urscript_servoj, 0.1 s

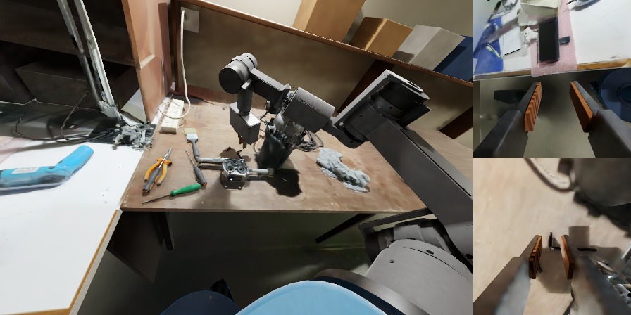R joints 33 76 -49 -96 -107 -58, 579 -375 47, 0 -25 -97, -100 -1 0, 20. L joints -80 7 -116 -107 112 -6, 412 486 207, 49 -2 -87, -46 -86 -24, 30. Base. Head -33 48. Camera 218 -28 431, 53 -50 -68, -50 -84 22
servoj([0.5822, 1.3249, -0.8581, -1.6825, -1.8630, -1.0057]) # right
rq_move(179) # right
servoj([-1.3894, 0.1195, -2.0252, -1.8633, 1.9567, -0.0974]) # left
rq_move(142) # left
set_base([0.000, 0.000, 0.0000])
set_head([-0.5789, 0.8319])

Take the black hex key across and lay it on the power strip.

servoj([0.5803, 1.3179, -0.8569, -1.6765, -1.8561, -1.0098]) # right
rq_move(180) # right
rq_move(143) # left
set_base([0.000, 0.000, -0.0003])
set_head([-0.5771, 0.8314])
